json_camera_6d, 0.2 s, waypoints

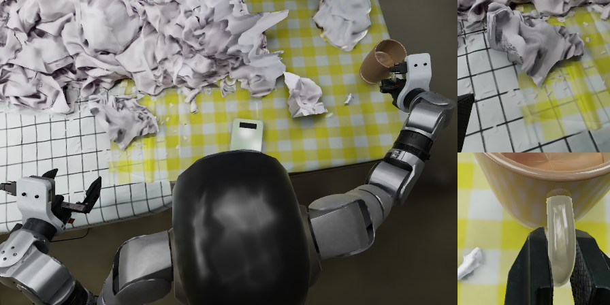R 385 -172 736, -10 -54 83, 99 -12 5, 10. L -289 45 572, 15 -68 72, 98 17 -4, 82. Camera 755, 0 -20 -98
{"right": {"position": [0.385, -0.172, 0.736], "rotation": [-0.076, -0.832, -0.549, 0.992, -0.121, 0.045], "gripper": 0.010}, "left": {"position": [-0.289, 0.045, 0.572], "rotation": [0.095, -0.714, -0.694, 0.985, 0.170, -0.040], "gripper": 0.082}}

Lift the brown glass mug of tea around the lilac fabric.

{"right": {"position": [0.390, -0.164, 0.720], "rotation": [-0.079, -0.812, -0.578, 0.992, -0.124, 0.039], "gripper": 0.000}, "left": {"position": [-0.290, 0.046, 0.572], "rotation": [0.094, -0.714, -0.694, 0.985, 0.168, -0.040], "gripper": 0.082}}
